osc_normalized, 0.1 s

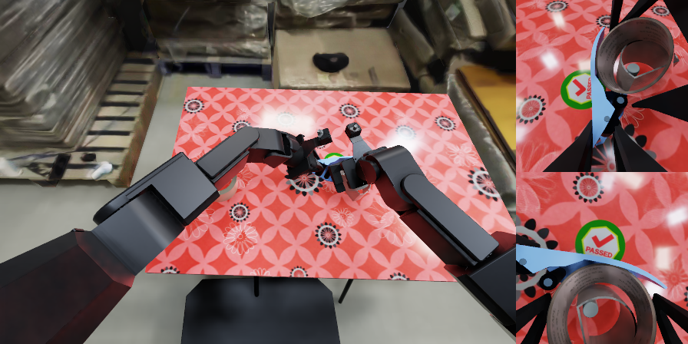R 504 -234 61, 43 -3 -90, 28 -95 17, 100. L 529 -153 50, 6 -80 -60, -100 -7 -1, 19. Base. Camera 214 27 576, 49 -3 -87, -2 -100 2

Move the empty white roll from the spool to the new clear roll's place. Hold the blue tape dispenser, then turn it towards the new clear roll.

[-0.005, 0.006, -0.005, 0.000, 0.002, 0.004, -1.00, 0.000, 0.000, 0.000, 0.000, 0.000, 0.000, 1.00, 0.000, 0.000, 0.000]
